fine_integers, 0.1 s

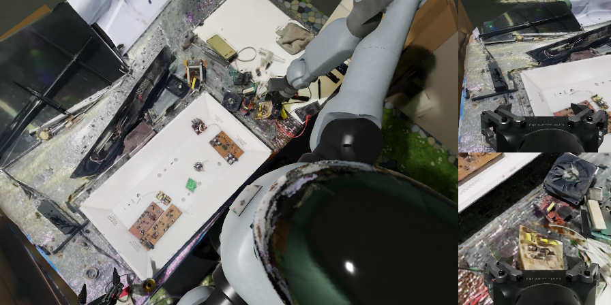R 247 -421 22, 18 19 -96, 72 -70 0, 92. L 292 459 223, 74 -31 -60, -38 -93 1, 102. Camera 101 35 1076, 14 -17 -97, -78 -63 0
24732,-42050,2182,-27743,-11701,-3711,9206,29209,45904,22296,26129,-5090,12970,10180

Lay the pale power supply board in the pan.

24865,-42000,1689,-27752,-11721,-3704,9316,29209,45904,22296,26129,-5090,12970,10180
